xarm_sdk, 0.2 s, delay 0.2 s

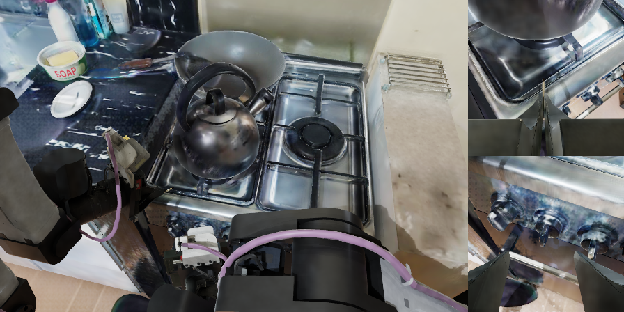R 199 87 -91, 96 19 -22, 20 -98 0, 68. L 287 175 -11, 67 -65 -36, -69 -72 2, 1. Camera -77 -4 549, 63 4 -77, 4 -100 -2
right.set_servo_cartesian([198.8, 86.6, -90.6, -179.8, -77.4, 11.2])
right.set_gripper_position(668)
left.set_servo_cartesian([286.8, 174.6, -10.6, 177.2, -68.9, -41.2])
left.set_gripper_position(8)

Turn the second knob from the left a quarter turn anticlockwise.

right.set_servo_cartesian([200.2, 92.1, -89.5, -176.0, -78.7, 6.0])
right.set_gripper_position(669)
left.set_servo_cartesian([308.2, 170.0, -2.5, 180.7, -71.0, -43.1])
left.set_gripper_position(0)
